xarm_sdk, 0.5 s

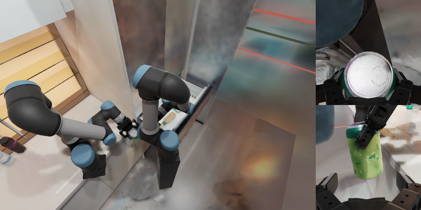R 193 -120 392, -46 81 -37, 88 48 -4, 85. L 141 -40 413, -38 -48 -79, -50 82 -26, 63. Camera -386 -110 1381, 61 -11 -78, -18 -98 0
right.set_servo_cartesian([192.5, -119.9, 391.8, -174.0, -68.0, 113.0])
right.set_gripper_position(847)
left.set_servo_cartesian([141.0, -40.0, 413.2, -161.6, -33.8, -159.1])
left.set_gripper_position(626)

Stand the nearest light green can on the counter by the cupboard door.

right.set_servo_cartesian([192.7, -119.7, 391.8, -174.1, -67.9, 113.2])
right.set_gripper_position(849)
left.set_servo_cartesian([181.3, -22.5, 411.1, -165.0, -35.8, -144.6])
left.set_gripper_position(237)
